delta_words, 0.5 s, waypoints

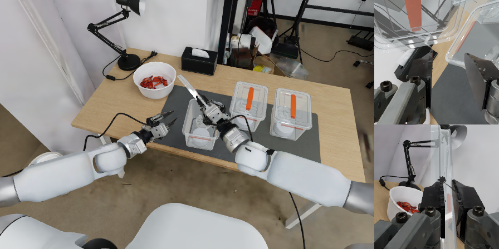R 34 590 553, -54 -7 84, 77 -44 46, 10. L -59 696 543, 64 18 75, 41 74 -53, 30. Camera 924, 0 81 58, 100 1 0

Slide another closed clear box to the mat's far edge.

R down 120 near 50 tipaway 24 cw 1 tipright 41 close 10 L left 102 up 16 away 82 ccw 1 open 70
